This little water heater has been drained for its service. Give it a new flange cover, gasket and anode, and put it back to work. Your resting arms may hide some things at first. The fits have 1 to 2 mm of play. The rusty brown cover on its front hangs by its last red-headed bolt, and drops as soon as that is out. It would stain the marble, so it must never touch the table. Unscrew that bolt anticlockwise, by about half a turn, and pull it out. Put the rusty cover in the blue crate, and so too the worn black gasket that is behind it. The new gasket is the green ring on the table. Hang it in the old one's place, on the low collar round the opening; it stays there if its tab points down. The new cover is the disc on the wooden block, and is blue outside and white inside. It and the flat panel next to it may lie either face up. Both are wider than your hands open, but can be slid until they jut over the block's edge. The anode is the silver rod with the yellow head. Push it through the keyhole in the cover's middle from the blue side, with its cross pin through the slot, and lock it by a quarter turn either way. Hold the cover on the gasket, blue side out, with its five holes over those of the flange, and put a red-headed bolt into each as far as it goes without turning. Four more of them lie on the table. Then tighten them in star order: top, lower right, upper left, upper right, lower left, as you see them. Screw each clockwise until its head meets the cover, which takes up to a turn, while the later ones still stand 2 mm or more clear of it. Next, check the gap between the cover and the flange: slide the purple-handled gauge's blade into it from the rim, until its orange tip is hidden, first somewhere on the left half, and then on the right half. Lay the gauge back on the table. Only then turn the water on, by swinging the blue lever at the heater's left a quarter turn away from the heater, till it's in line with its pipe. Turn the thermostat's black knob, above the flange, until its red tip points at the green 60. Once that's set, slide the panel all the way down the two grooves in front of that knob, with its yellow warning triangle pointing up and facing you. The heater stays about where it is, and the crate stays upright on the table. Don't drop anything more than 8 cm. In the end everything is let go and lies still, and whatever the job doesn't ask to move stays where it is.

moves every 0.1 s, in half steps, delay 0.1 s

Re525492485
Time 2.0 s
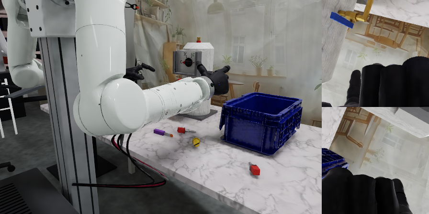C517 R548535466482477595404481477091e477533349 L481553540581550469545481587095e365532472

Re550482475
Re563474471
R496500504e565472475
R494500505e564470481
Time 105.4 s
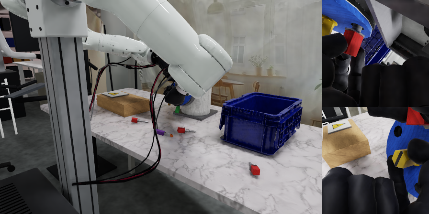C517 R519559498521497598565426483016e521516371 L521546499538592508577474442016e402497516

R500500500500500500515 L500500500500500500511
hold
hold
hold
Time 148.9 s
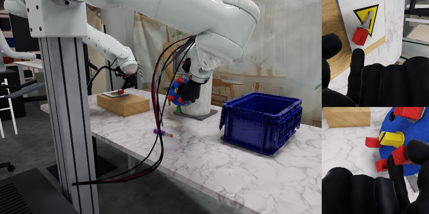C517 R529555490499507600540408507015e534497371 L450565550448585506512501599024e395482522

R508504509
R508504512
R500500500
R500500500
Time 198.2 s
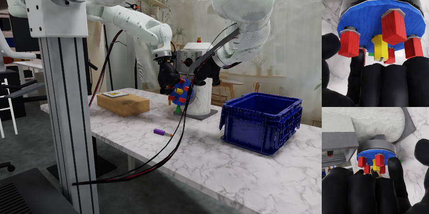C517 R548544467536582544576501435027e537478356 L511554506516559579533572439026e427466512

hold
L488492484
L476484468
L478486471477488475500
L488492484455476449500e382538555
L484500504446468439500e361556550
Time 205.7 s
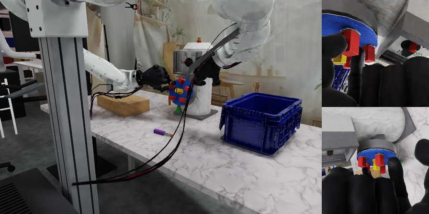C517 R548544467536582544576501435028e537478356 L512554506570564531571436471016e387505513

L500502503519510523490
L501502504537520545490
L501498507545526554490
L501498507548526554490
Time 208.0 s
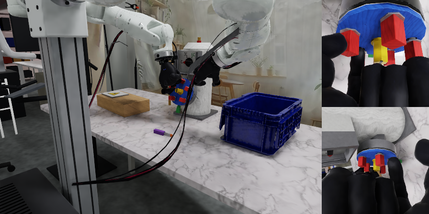C517 R548544467536582544576501435028e537478356 L513555507516560579533572439020e428469511

hold
hold
hold
hold
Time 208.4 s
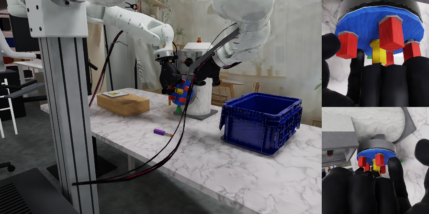C517 R548544467536582544576501435028e537478356 L513555507516559579533572439026e428469512

L485494484
L474486469
L478488471475488474500
L488492484457476448500e382538555
L486500505447468440500e362552549
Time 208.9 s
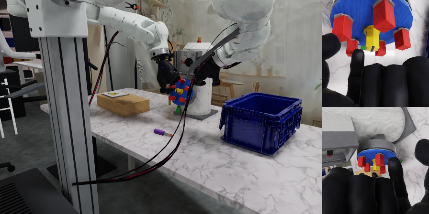C517 R548544467536582544576501435028e537478356 L511553501521565573544561434026e420472515

L489502502447470440500
L491504505447470440500
L490508504447470440500
L488510505447468443500
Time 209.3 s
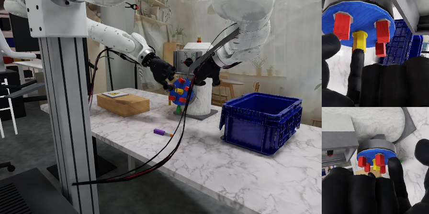C517 R548544467536582544576501435028e537478356 L511551501540575552574507433026e396483521

L488512505447468443500
L491514505447470443500
L491516505447470443500
L493516504470480468500e486564467
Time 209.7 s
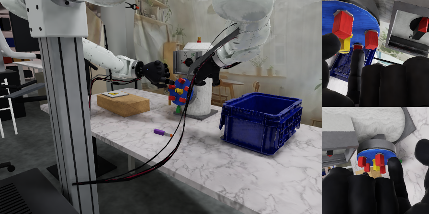C517 R548544467536582544576501435028e537478356 L510551502564569535576451458026e385497517

L496516498490494493500e492530483
L501500504
L501498504
hold
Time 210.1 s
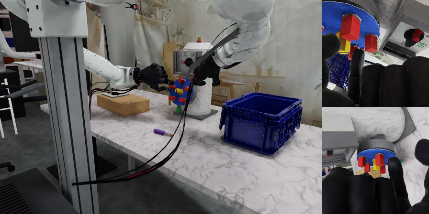C517 R548544467536582544576501435028e537478356 L509553502568566533573441466026e384504513

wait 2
L507504510
L512508519501500501500
L516508523503500503500
L516506523
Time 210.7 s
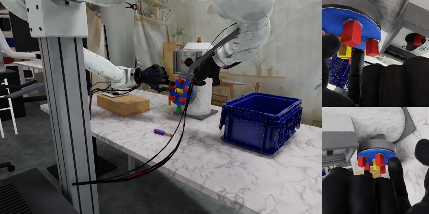C517 R548544467536582544576501435028e537478356 L511554504567567533574442466026e385504513

L511502515501500501472
L504502507501500501472
L501498501501500501488
L501498501500500500488
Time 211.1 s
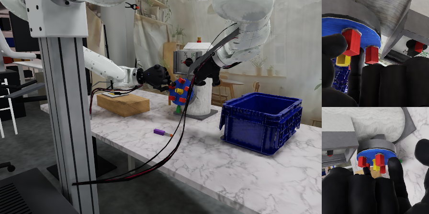C517 R548544467536582544576501435028e537478356 L512555506566567533575443466016e387504513

L500498503500500500488
L501500504519510520490
L503500506535520541490
L501496507544524550490
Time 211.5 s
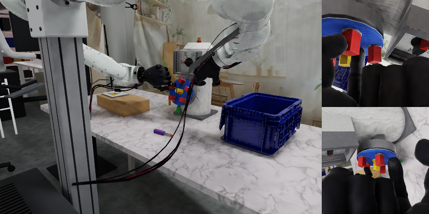C517 R548544467536582544576501435028e537478356 L513555506561571535578454458016e388501515

L501496507544524550490
L503496506544524550490
L503496506544524550490
L503496506546524550490
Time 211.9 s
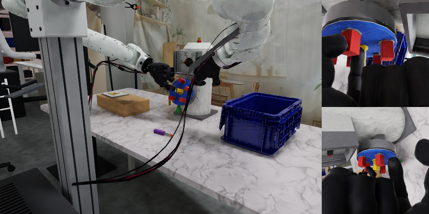C517 R548544467536582544576501435028e537478356 L512555506541577548577499436016e395488520

L504496504546524550490e581454496
L504498504544524550490e591456486
L506498503544524550490
L500500500500500500490
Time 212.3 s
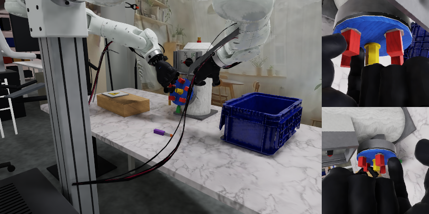C517 R548544467536582544576501435028e537478356 L512555507524571566557545431016e409479519

L500500500500500500490
L494502505505502509490
L499500501508504509490
hold
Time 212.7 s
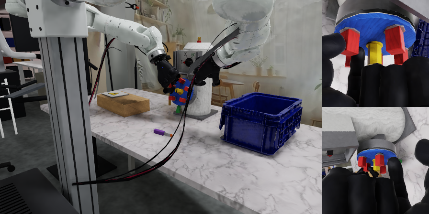C517 R548544467536582544576501435028e537478356 L513555506522570568553549431016e414477518

hold
hold
L499500501500500500517
L499500501500500500517
L499500501500500500512
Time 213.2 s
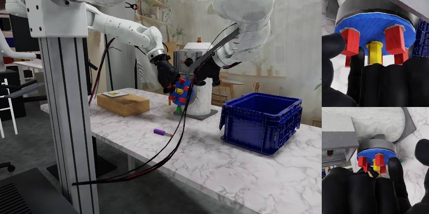C517 R548544467536582544576501435028e537478356 L512555506522570568553550431020e414477518

hold
hold
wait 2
L485494484
L470486468
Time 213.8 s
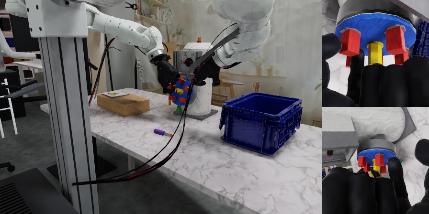C517 R548544467536582544576501435028e537478356 L512555506522570568553550432025e412477518

R468510522507502504500 L455490479488494490500
R435522544514506506500 L449500498477488481500
R408530553517504509500 L431516526467480473500
R406532549515504510500 L424520533462478468500
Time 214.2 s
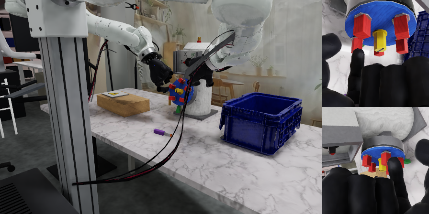C517 R541545474536579549574507433028e537481358 L504553504527574562561536430025e400479521

R413532548515506510500 L416524542459476467500
R419530548514506509500 L418526541459476467500
R455526539508502506500 L448520527478484482500
R486522532 L477514511493494498500
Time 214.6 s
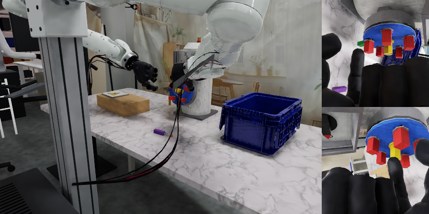C517 R525551484534576556571519432028e537487363 L490557511537581546576502435025e377484521

R509514516
R504506504
hold
hold
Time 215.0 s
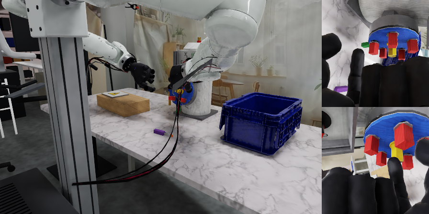C517 R525553487533576556571519432028e537489367 L488558512537582545577501436025e375484520

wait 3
R508504509501502501500
R516508518
R520510522
R522508523501502501500
R514504515501502501471
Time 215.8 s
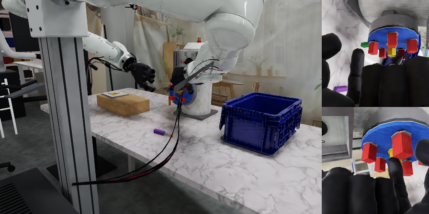C517 R528555490533576556570520432028e537491370 L488558511537582544577501436025e375484520

R508500506501502499471
R506498503501500499490
R506498503501500499490
R506498503500502500490
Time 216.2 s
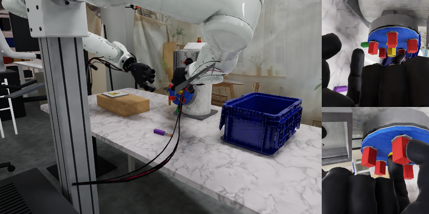C517 R528555491532576557570521432014e537492371 L488558511537582544577501436025e375484520

R505498506520514522490
R507498507539524545490
R507502504545528554490
R508502503545528554490
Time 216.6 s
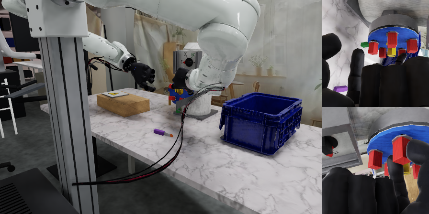C517 R528555491523571567556547432015e534498370 L488558511537582544577501436025e375484520

R508502503545528554490
R508504503545528554490
R508504503526518531521
R508506500507508507521
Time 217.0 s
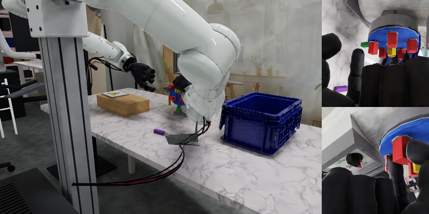C517 R528555492512554584521581445015e526511372 L488558511537582544577501436025e375484520

R510502499500504500514
hold
hold
hold
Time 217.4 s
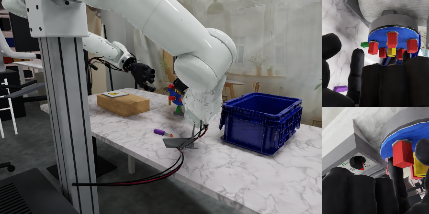C517 R529555492514553584519582446028e525513371 L488558511537582544577501436025e375484520

hold
R488492487
R474484469
R474488472477486475500
R479496484455474449500
R499482496450470437500
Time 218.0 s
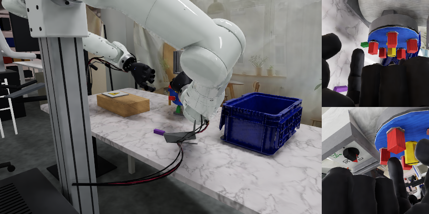C517 R525555487516561578531572438028e528507366 L488558511537582544577501436025e375484520

R497484503451468439500
R500484506451468439500
R503486506453470438500
R501484507453470438500e520454539
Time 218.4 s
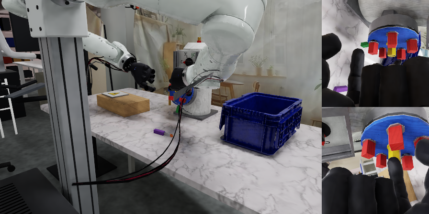C517 R526555486532576556568523430028e536491367 L488558511537582544577501436025e375484520

R498486507450470437500
R495484510451468439500
R498486510451468439500
R498492507472482464500
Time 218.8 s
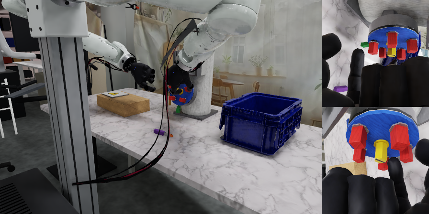C517 R526554487556574537579465449028e539483378 L488558511537582544577501436025e375484520

R500492506493494490500
R504502496
R504500499
hold
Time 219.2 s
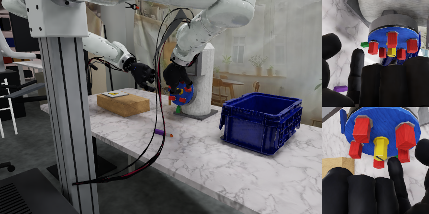C517 R525553487561571535578454457028e540479385 L488558511537582544577501436025e375484520

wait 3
R508504506
R516508515
R519510520499500499500
R518510522
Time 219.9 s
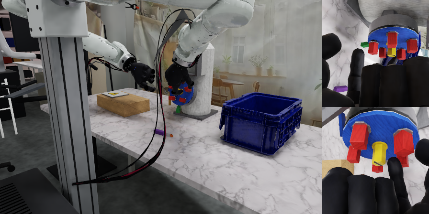C517 R528554489562571535578454457028e540479386 L488558511537582544577501436025e375484520

R509506513500500497470
R504502504499500499470
R500500500500500500489
R499500501500500500489
